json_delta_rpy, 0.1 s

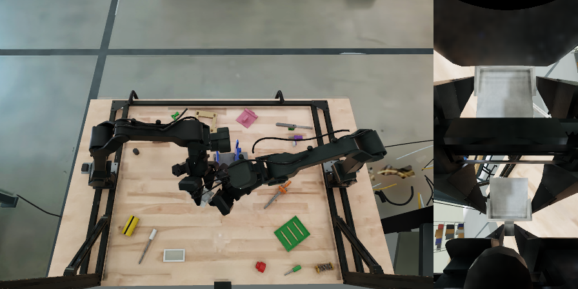R -125 31 204, -28 73 -62, 61 -36 -70, 16. L -106 62 206, -78 -11 -62, -61 35 70, 79. Camera -302 28 1027, 42 -1 -91, 0 -100 1

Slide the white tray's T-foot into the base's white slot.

{"right": {"grip": 0.00}, "left": {"position": {"x": 4.2, "y": -0.1, "z": 3.4}, "rotation": {"roll": -0.2, "pitch": -0.1, "yaw": 0.1}, "grip": 1.00}}
